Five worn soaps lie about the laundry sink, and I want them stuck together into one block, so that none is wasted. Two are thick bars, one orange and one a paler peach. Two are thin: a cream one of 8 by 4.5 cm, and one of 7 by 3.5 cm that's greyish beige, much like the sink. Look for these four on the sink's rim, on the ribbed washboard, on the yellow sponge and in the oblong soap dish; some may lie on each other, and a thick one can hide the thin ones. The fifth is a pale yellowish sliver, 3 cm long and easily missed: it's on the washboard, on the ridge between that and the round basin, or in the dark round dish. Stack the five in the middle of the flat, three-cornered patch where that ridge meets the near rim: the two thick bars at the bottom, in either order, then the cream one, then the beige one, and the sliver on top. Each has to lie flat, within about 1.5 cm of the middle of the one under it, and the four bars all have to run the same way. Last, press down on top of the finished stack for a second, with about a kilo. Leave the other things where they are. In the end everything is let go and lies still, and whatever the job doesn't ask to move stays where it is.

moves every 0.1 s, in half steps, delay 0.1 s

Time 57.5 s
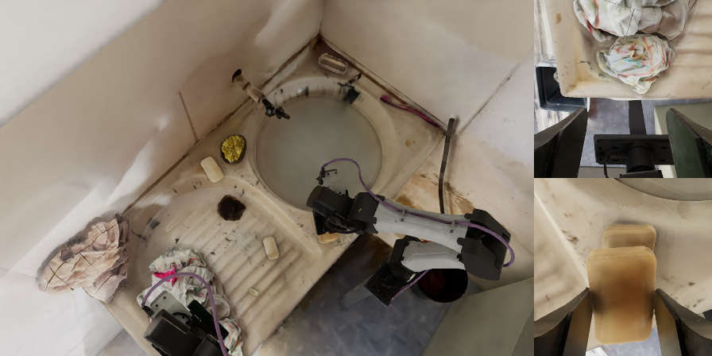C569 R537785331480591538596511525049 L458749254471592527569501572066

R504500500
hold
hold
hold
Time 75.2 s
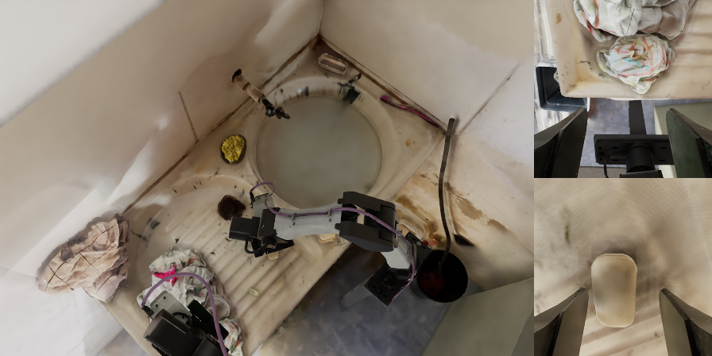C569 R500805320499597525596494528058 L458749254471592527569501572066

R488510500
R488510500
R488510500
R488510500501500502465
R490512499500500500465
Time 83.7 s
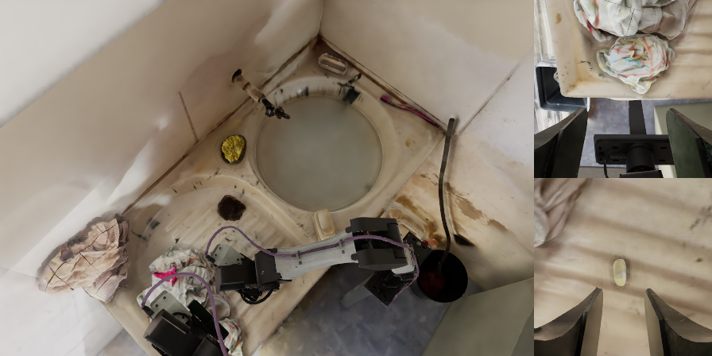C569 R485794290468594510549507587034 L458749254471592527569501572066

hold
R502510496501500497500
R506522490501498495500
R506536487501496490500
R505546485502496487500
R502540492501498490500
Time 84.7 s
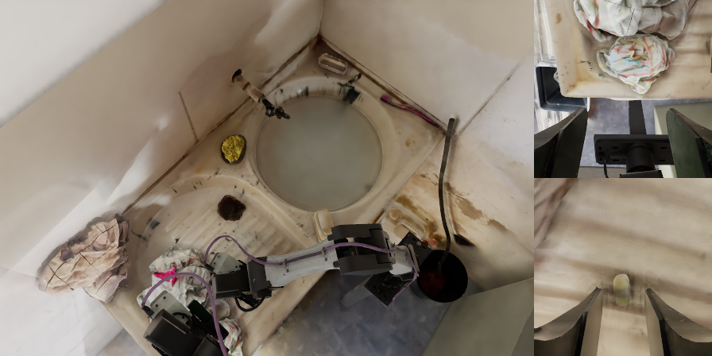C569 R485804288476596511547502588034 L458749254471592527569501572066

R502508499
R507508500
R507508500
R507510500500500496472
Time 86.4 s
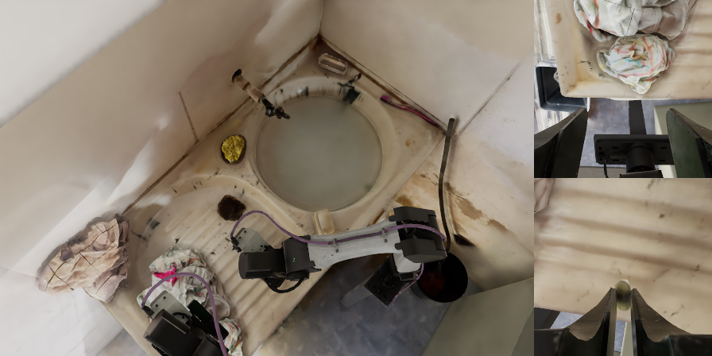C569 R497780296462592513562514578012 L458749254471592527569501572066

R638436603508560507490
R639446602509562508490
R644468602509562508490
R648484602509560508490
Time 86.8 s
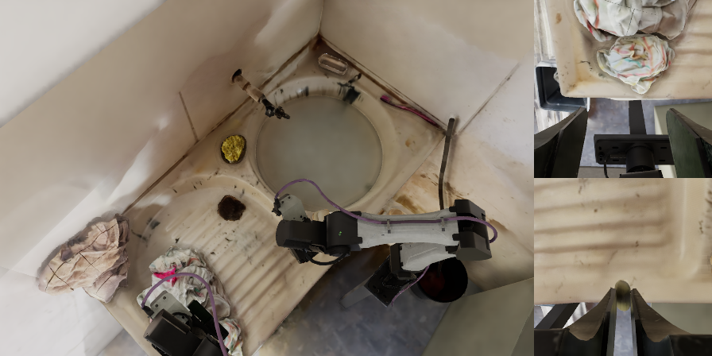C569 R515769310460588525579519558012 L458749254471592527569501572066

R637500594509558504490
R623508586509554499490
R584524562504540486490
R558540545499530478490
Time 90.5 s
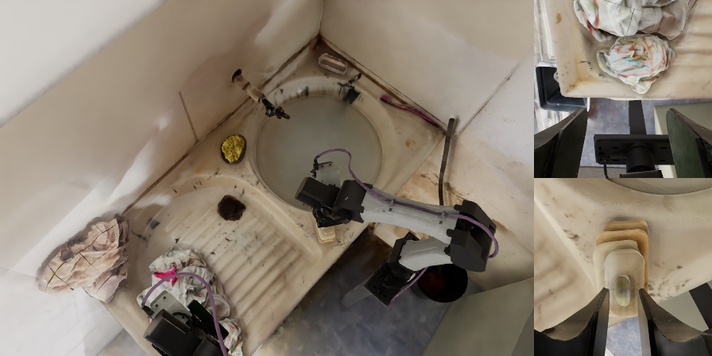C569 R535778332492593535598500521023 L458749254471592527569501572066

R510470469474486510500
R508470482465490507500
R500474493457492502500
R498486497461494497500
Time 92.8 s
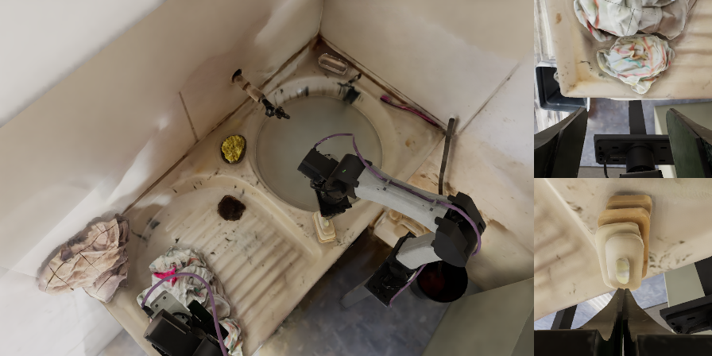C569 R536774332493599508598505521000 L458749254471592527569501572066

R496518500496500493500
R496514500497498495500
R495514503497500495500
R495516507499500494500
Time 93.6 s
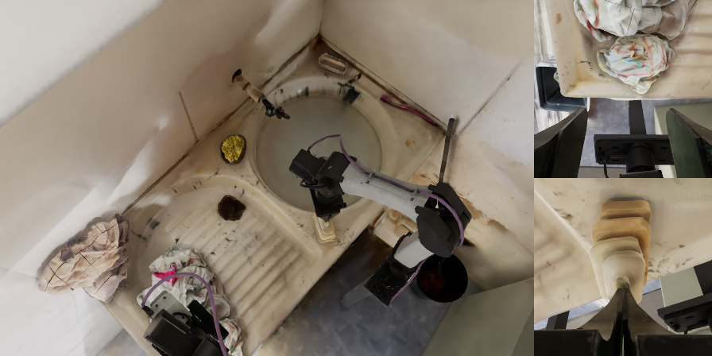C569 R536779333500600503598499522000 L458749254471592527569501573066

R509532504502500492500
R509530504502500492500
R509530504502500492500
R509530504502500492500
R509530504502500492500
R509530504502500492500
R509530504502500492500
R509530504502500492500
R509530504502500492500
R509530504502500492500
R509530504502500492500
R509530504502500492500
R508530502502500492500
R509518499500500493500
R510506494497500495500
R517494493498502492500
R522480490497502490500
R519450496507508492500
R514424504518512494500
R510404490533506504530
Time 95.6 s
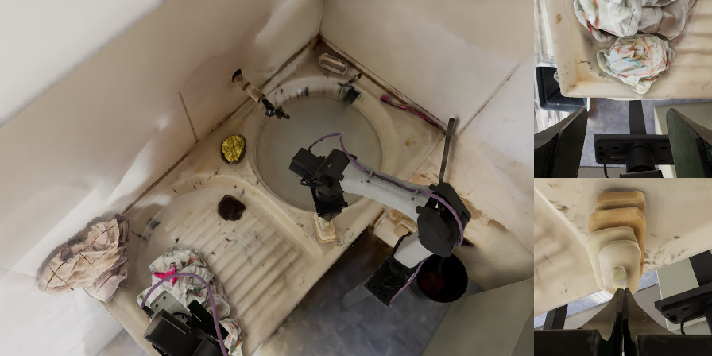C569 R536776332502600502598497521000 L458749254471592527569501573066

R514394471544502512530
R516412463538498510540
R514436476530502508531
R513472495519506501523
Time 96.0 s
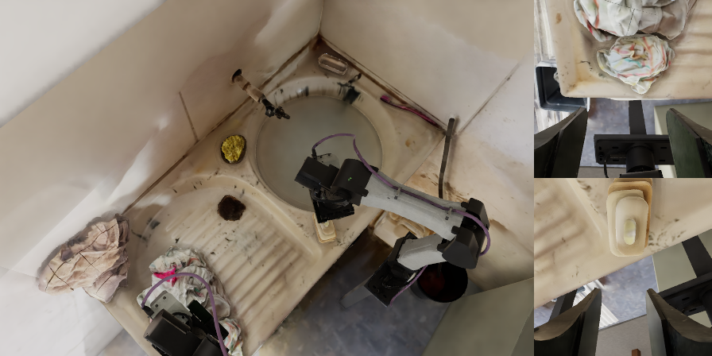C569 R535759327492598520597503525052 L458749254471592527569501573066

R512492505512508497508
R510496506511508498500
R508496507509506499500
R507496505509506499500
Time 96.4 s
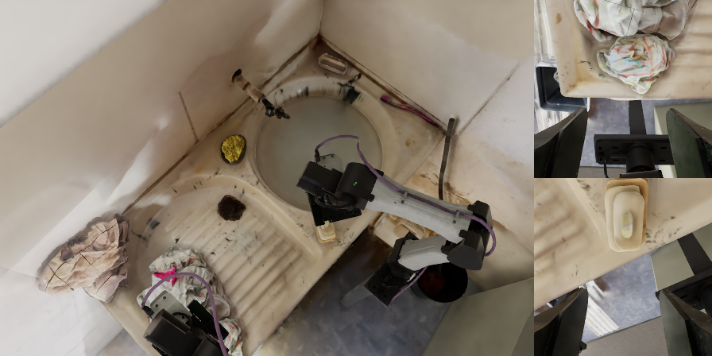C569 R536758327494597522597501524059 L458749254471592527569501573066

R507494505507506500500
R505496504507504500500
R505496504
hold
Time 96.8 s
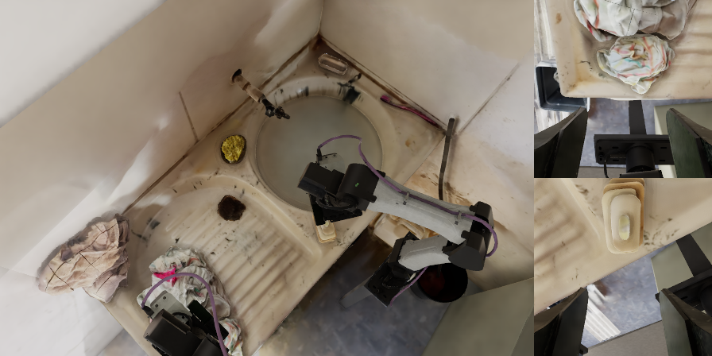C569 R537758327494597525598501522059 L458749254471592527569501573066

hold
hold
hold
hold
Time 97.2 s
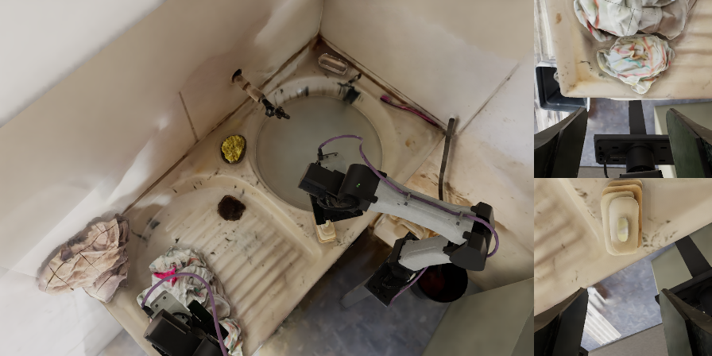C569 R537757328494596526598500521059 L458749254471592527569501573066

hold
hold
hold
hold
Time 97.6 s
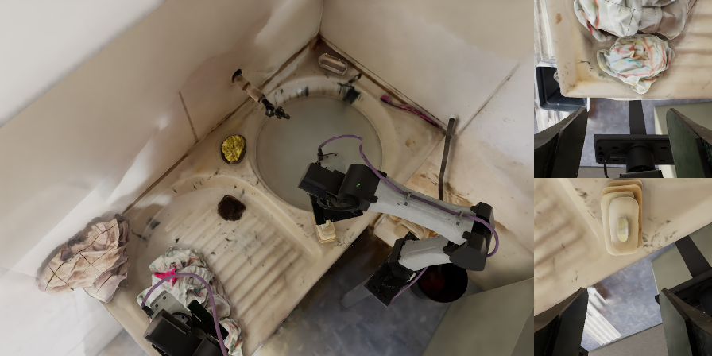C569 R537757328494596526598500521059 L458749254471592527569501573066

hold
hold
hold
hold
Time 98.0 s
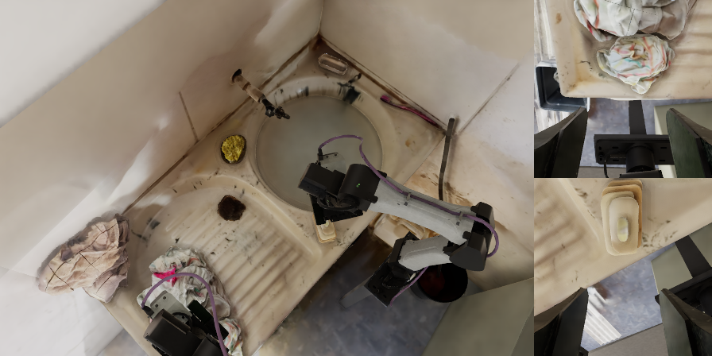C569 R537757328494596526598500521059 L458749254471592527569501573066

hold
hold
hold
hold
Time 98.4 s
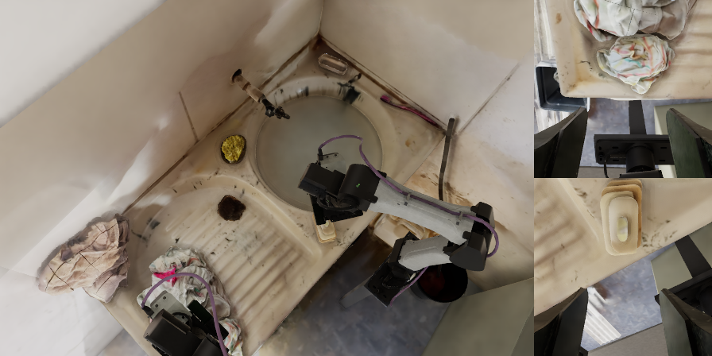C569 R537758328494596526598500521059 L458749254471592527569501573066

done
